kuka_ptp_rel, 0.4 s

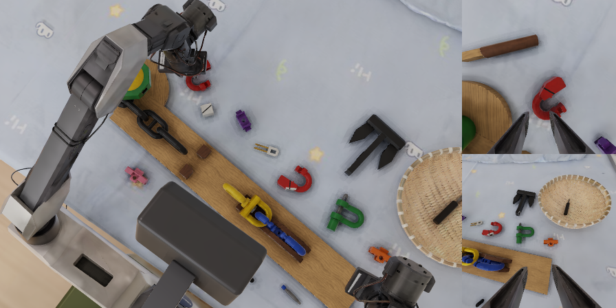R joints 11 74 -52 29 -5 2, 279 -295 189, 34 5 -94, 13 -99 -1, 34. L joints -5 129 -111 51 -4 -37, 440 280 52, 2 -9 -100, 52 -85 9, 30. Camera 167 -38 1190, 15 11 -98, 58 -82 0

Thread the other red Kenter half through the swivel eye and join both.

R: GRIP(35.2)
L: PTP_REL {A1 4.79, A2 -4.23, A3 4.50, A4 -3.28, A5 -9.66, A6 13.19}
L: GRIP(35.8)
